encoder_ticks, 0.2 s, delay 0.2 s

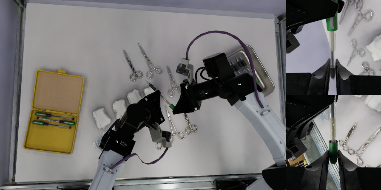R joints 24 123 105 -59 -52 -2, 326 -9 145, -22 77 -60, 44 -47 -77, 15. L joints -28 92 44 18 28 98, 374 56 144, 46 -78 -43, -33 31 -89, 7. Camera 303 199 850, 10 -13 -99, -1 -99 13
2326,3452,3238,1377,1455,2021,15,1729,3090,2547,2255,2372,3165,7

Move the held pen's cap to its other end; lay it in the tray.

2324,3459,3247,1431,1428,2024,0,1665,3073,2523,2273,2412,3121,0
